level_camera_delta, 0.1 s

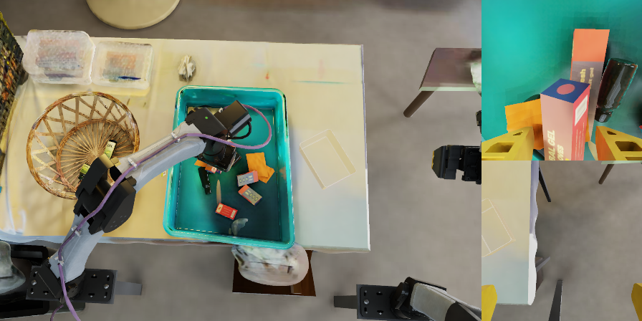R 441 804 257, 0 90 44, 100 2 -3, 93. L -64 1073 344, 2 100 5, 90 0 -43, 39. Camera 1116, 0 95 30, 100 0 0

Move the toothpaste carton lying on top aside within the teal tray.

R500500500 L500500500500500500495
